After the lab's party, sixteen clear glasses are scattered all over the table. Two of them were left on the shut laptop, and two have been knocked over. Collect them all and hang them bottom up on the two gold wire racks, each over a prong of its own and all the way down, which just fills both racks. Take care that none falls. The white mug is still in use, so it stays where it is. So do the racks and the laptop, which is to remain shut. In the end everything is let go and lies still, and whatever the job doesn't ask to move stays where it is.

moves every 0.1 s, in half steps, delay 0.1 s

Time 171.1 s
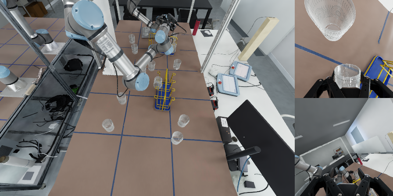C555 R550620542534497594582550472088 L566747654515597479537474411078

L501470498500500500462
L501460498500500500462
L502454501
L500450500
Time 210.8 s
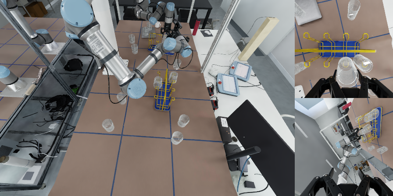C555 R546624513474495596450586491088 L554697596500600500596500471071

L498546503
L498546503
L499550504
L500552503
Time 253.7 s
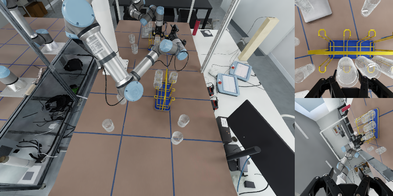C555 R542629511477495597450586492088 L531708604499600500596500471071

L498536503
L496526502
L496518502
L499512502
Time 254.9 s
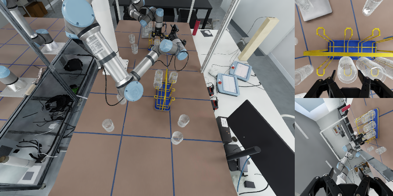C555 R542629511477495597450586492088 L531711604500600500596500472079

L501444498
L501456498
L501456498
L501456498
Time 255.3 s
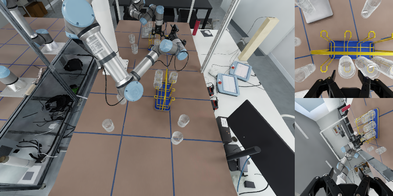C555 R542629511477495597450586492088 L531705604500600501596500472079

L502452497
L502448497
L502446497
L500446497
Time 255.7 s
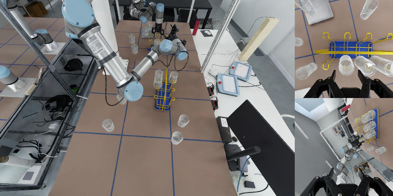C555 R542629511477495597450586492088 L531700604500600501596500472079

L500446497
L500456497
L501468498
L501480498
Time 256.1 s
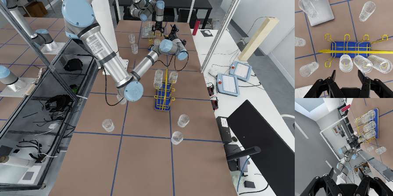C555 R542629511477495597450586492088 L531695604500600501596500472079

L501486498
L501492498
L501494498
L501496498
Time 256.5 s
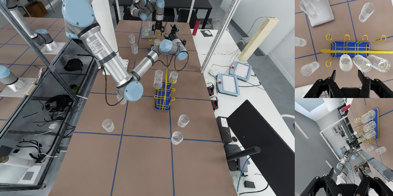C555 R542629511477495597450586492088 L531693604500600500596500472079

hold
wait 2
L488512499500506500500
L459536491503522502500
L415570483506548502500
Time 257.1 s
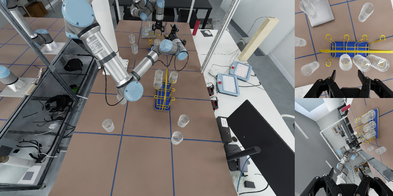C555 R542629511477495597450586492088 L531692604500600500596500471079

L360606476509576504500
L309632470512604504500
L268644468511626506500
L307612476509604504500
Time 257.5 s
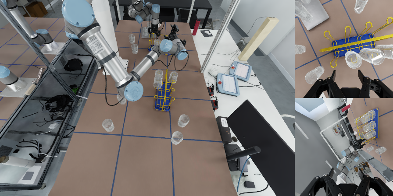C555 R542629511477495597450586492088 L520701602499600503587502451079

L290604478506612505500
L281588483504616505500
L267578485502624507500
L269564489500624507500
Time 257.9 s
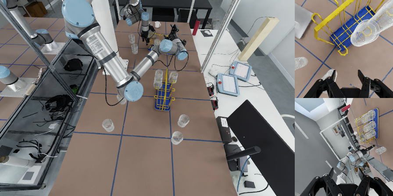C555 R542629511477495597450586492088 L491717598500600507549506413079

L296546493498610506500
L344530496496584505500
L397516499498556503500
L439508501499532502500
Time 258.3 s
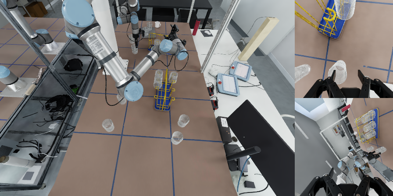C555 R542629511477495597450586492088 L468723596500600507509507401079

L468504503499516502500
L483502502500508500500
L490502503
L496502502
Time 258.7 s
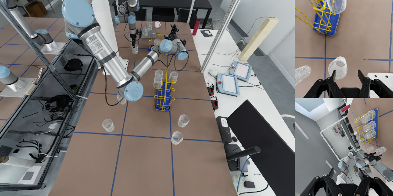C555 R542629511477495597450586492088 L461724596500600506495506400079

hold
hold
hold
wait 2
L500512500500500500460
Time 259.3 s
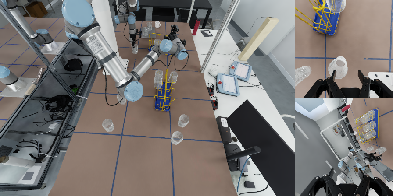C555 R542629511477495597450586492088 L461724596501600506494506400079

L500524500500500500460
L500536500500500500460
L500544500
L500544500500500500462
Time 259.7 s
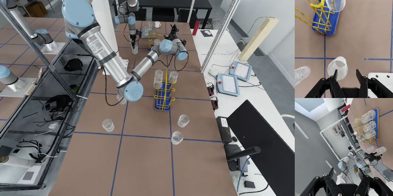C555 R542629511477495597450586492088 L461725596501600506494506400068

L500544500500500500477
L499538502500500500491
L499526502500500500461
L499516502502500501467
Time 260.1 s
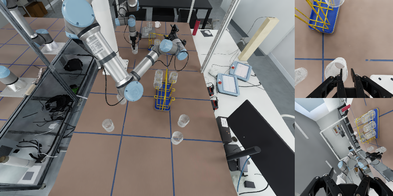C555 R542629511477495597450586492088 L461731596501600506494506400032

L499508502502500501470
L500502500502500501470
L500488500500500500481
L501474498500500500494
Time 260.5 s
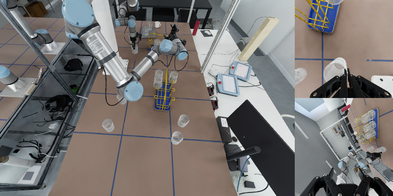C555 R542629511477495597450586492088 L461732597500600506494506400006

L501462498500500500495
L501454498500500500495
L501450498
L501450498
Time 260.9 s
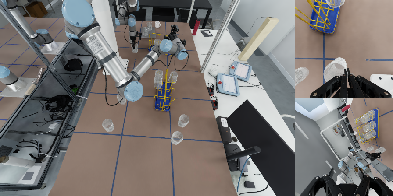C555 R542629511477495597450586492088 L461730597500600507494507400006

L501462498
L501472498
L501484498
L501490498
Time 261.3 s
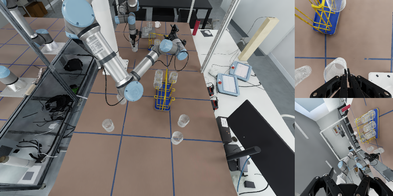C555 R542629511477495597450586492088 L461725597500600507494507400006

L501494498
L501496498
L501496498
hold
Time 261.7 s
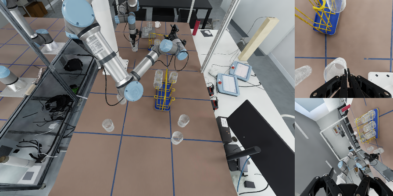C555 R542629511477495597450586492088 L461724597500600507494507400006

hold
hold
L502500494497500500495
L511498479491500498495
L528494453484502495495
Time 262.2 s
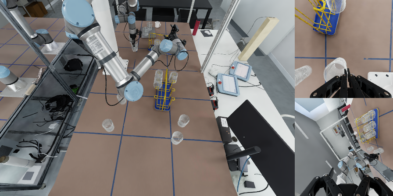C555 R542629511477495597450586492088 L461723596500600506494506400006

L546486424475504493495
L568476396465506490495
L589462367455508486495
L609444344446510481495
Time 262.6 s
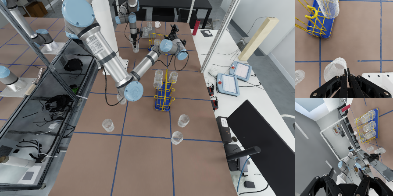C555 R542629511477495597450586492088 L464722590502600499493499400006

L628424326437514477495
L644398316432516470495
L658372311426520466495
L624394355443516472495
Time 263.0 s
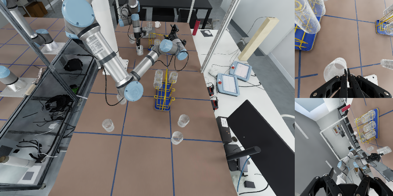C555 R542629511477495597450586492088 L478715571509596475488477404006

L628372359442518468495
L632350364439520461495
L643318363434524454495
L614350394446518461495
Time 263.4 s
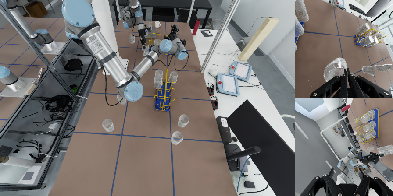C555 R542629511477495597450586492088 L496698550520583447475452416006

L615330402444520457495
L611314414444522452495
L612288420440524447495
L609270430439526441495
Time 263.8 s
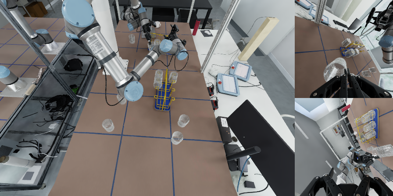C555 R542629511477495597450586492088 L509680538527566430460441430006

L598266444442526438495
L584272459445524437495
L568288474449522441495
L554312486456520446495
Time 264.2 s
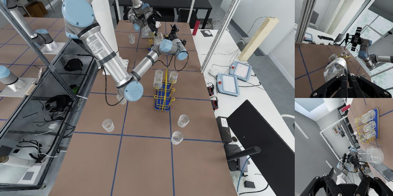C555 R542629511477495597450586492088 L522653530531539413439438451006

L539340495464518452495
L527372501472514461495
L518408503479510471495
L510442503486506482495
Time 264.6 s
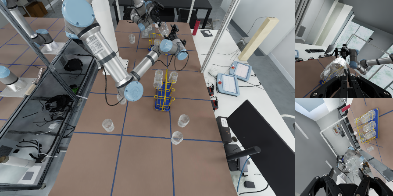C555 R542629511477495597450586492088 L528631528530516406423446467006

L506468502493504490495
L504484501496502495495
L503494500
hold
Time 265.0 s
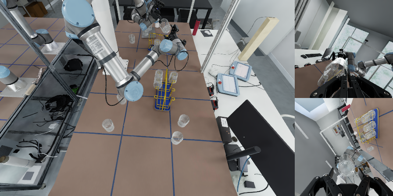C555 R542629511477495597450586492088 L529624528528508404418450472006

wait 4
R498500509 L504500491
R495500516 L507502480
R495500524 L511502473
R492498530 L512502469
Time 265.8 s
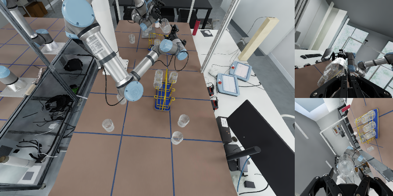C555 R542629511477495597450586492088 L530623527528508404418451472006

R491498528 L512502469
R493498522 L507502478
R493498515 L504502485
R496498509500500500493 L502502491
